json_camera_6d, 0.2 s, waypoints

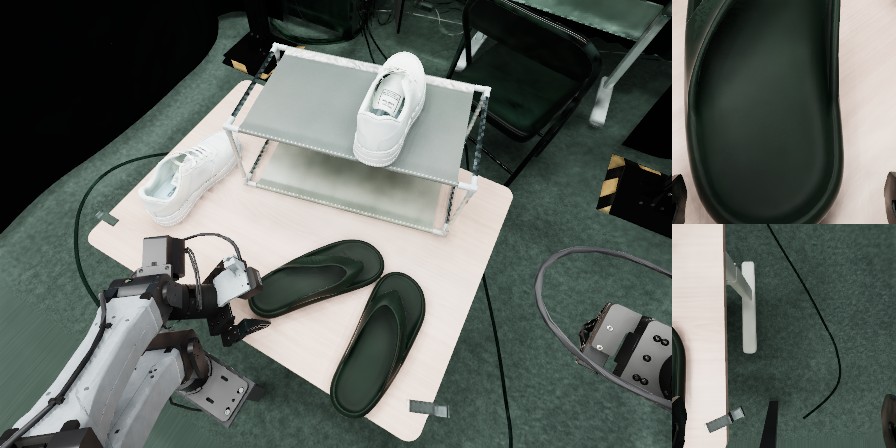R 323 141 383, 23 9 97, 87 44 -24, 98. L -153 146 683, 68 14 72, 37 78 -50, 97. Camera 713, 0 -47 -88
{"right": {"position": [0.323, 0.141, 0.383], "rotation": [0.447, -0.894, -0.025, 0.865, 0.439, -0.242], "gripper": 0.098}, "left": {"position": [-0.153, 0.146, 0.683], "rotation": [0.629, -0.610, -0.482, 0.372, 0.781, -0.503], "gripper": 0.097}}

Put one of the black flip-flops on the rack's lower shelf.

{"right": {"position": [0.323, 0.141, 0.383], "rotation": [0.447, -0.894, -0.025, 0.865, 0.439, -0.242], "gripper": 0.098}, "left": {"position": [-0.139, 0.139, 0.705], "rotation": [0.613, -0.550, -0.567, 0.341, 0.832, -0.438], "gripper": 0.098}}
